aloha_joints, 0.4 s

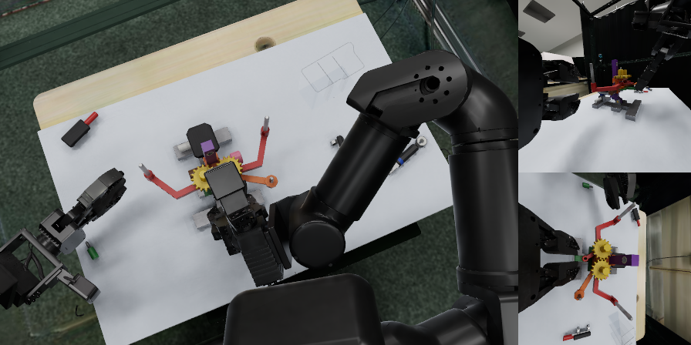R joints -111 -17 127 -141 -148 -41 -72, 340 5 96, 51 3 -86, 5 -100 -1, 16. L joints -64 73 -92 -92 -38 -33 29, 464 179 118, 45 -88 -16, -3 17 -99, 26. Camera 131 40 1046, 25 -12 -96, -39 -92 1
[-1.125, 1.267, -1.598, -1.600, -0.662, -0.584, 0.511, 0.31, -1.936, -0.295, 2.215, -2.468, -2.588, -0.719, -1.259, 0.19]

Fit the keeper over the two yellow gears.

[-1.125, 1.267, -1.598, -1.600, -0.662, -0.584, 0.511, 0.32, -1.939, -0.302, 2.212, -2.459, -2.592, -0.707, -1.252, 0.00]
